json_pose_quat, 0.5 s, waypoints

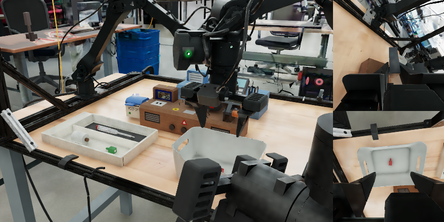R -241 -172 130, 0 0 -100, 8 100 0, 79. L -4 -126 156, -50 -76 -43, -66 2 75, 18. Camera -844 -372 426, 81 45 -38, 49 -87 -1
{"right": {"position": [-0.241, -0.172, 0.130], "rotation": [0.000, 0.042, 0.999, 0.000], "gripper": 0.079}, "left": {"position": [-0.004, -0.126, 0.156], "rotation": [0.536, 0.702, -0.469, 0.005], "gripper": 0.018}}

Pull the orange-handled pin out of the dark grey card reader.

{"right": {"position": [-0.179, -0.160, 0.160], "rotation": [-0.078, 0.284, 0.955, 0.040], "gripper": 0.080}, "left": {"position": [-0.004, -0.126, 0.157], "rotation": [0.531, 0.706, -0.468, 0.007], "gripper": 0.000}}
